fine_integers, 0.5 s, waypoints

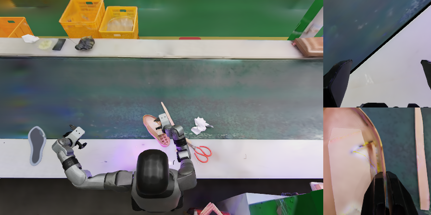R 373 -36 74, 60 26 -76, 40 -92 1, 4. L 244 432 156, 56 -10 -82, -60 -73 -33, 81. Camera -145 -22 1052, 56 -1 -83, 0 -100 1
37320,-3633,7360,-27619,-5807,-10305,359,24410,43154,15645,-26620,10969,-8795,8140

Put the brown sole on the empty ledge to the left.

31308,9910,7215,-24090,-11835,-8852,0,24421,43138,15659,-26625,10966,-8790,8140
